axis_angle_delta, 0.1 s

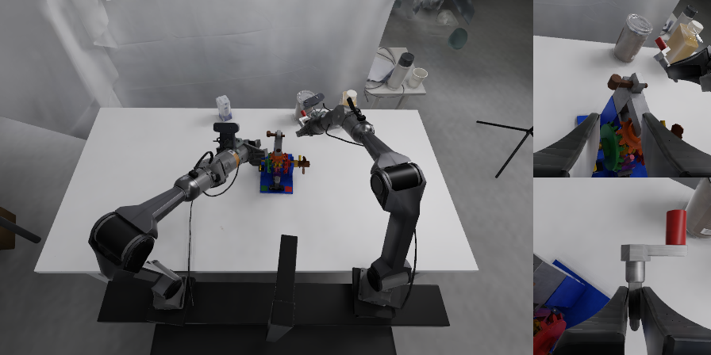R 506 -125 155, 50 35 -79, 53 -85 -5, 9. L 378 62 229, 77 -44 -46, -31 -89 33, 28. Camera -173 38 927, 52 -2 -85, -1 -100 2

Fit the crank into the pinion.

right position: -2.2 1.9 3.8; rotation: 0.29 -0.96 -0.07 5.3; gripper: 0.0
left position: -1.5 1.3 -2.4; rotation: -0.58 0.19 -0.80 6.3; gripper: 2.7
